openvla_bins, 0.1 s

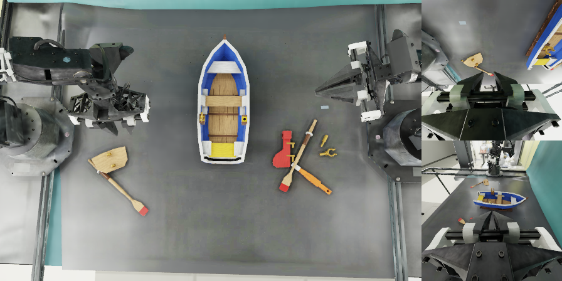R 228 -101 663, -92 17 34, -12 -98 17, 3. L -193 -25 701, 7 45 89, 100 -3 -6, 26. Camera 816, -3 -18 -98

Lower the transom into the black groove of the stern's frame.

128 128 128 128 128 128 9 121 132 132 125 119 116 84
